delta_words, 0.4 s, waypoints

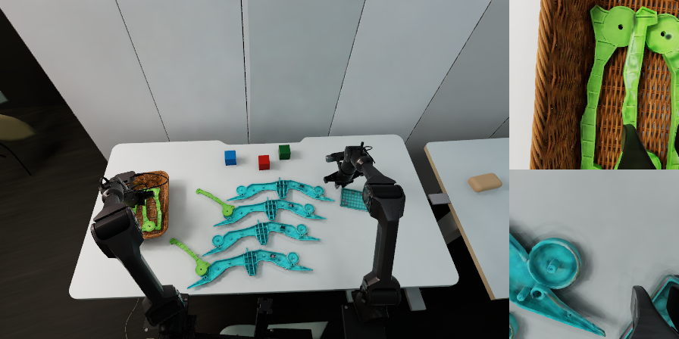R 341 1051 624, -2 100 1, 98 1 21, 21. L -467 997 516, -4 97 24, 97 -3 26, 31. Camera 1095, -1 83 56, 100 2 0

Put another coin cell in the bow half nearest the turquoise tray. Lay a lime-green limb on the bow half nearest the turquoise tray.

R right 39 up 1 near 13 cw 15 open 1 L left 1 down 25 near 3 tipnear 1 cw 1 open 1
